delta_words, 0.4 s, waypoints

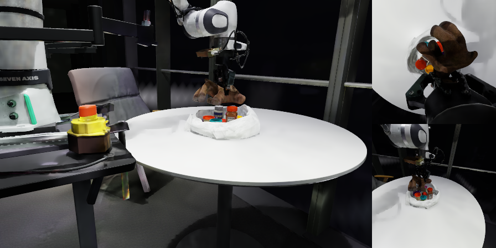R 156 137 1037, 0 100 0, -37 0 93, 47. Camera 296, 0 26 97, 100 0 0

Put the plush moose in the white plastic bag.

R down 32 away 8 cw 6 close 37
